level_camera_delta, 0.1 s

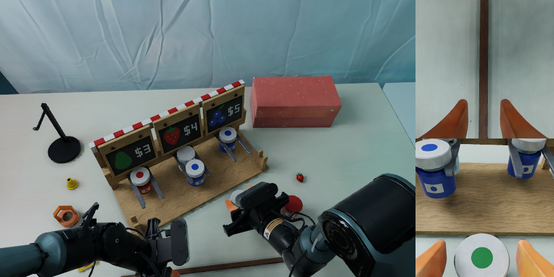R 79 681 328, -43 48 76, 87 1 49, 63. L -72 685 172, 43 90 5, 11 0 -99, 29. Camera 746, 0 80 60, 100 0 0

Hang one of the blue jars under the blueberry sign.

R504496493499500500501 L500500500500500500501
